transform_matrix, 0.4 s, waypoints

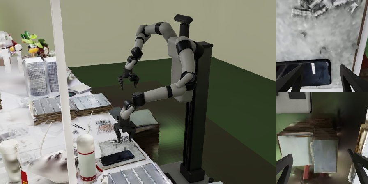R 300 -179 161, 0 0 -100, 100 1 0, 89. L 505 355 65, 0 1 -100, -100 0 0, 55. Camera 928 1692 845, -33 -88 -34, -94 35 0
right matrix: -0.005 1.000 0.002 0.300 1.000 0.005 0.004 -0.179 0.004 0.002 -1.000 0.161; gripper: 0.089
left matrix: -0.003 -1.000 0.005 0.505 -1.000 0.003 0.009 0.355 -0.009 -0.005 -1.000 0.065; gripper: 0.055

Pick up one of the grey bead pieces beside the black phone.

right matrix: -0.005 1.000 0.002 0.302 1.000 0.005 0.003 -0.181 0.003 0.002 -1.000 0.162
left matrix: -0.009 -1.000 0.000 0.505 -1.000 0.009 0.003 0.352 -0.003 0.000 -1.000 0.064; gripper: 0.056
